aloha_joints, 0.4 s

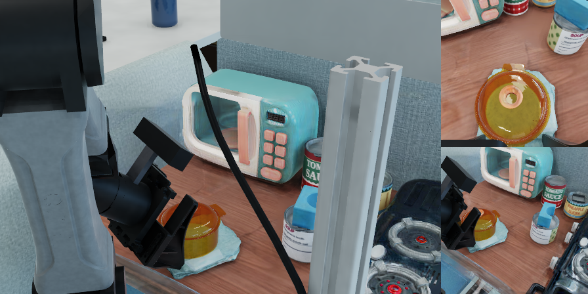R joints 45 78 20 -3 41 55, 221 101 17, 71 -21 -67, -33 -94 -5, 74. Camera -224 -315 511, 71 51 -48, 58 -81 0
[0.784, 1.364, 0.341, -0.059, 0.717, 0.953, 1.00]

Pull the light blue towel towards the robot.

[0.804, 1.366, 0.397, -0.182, 0.741, 0.983, 1.00]
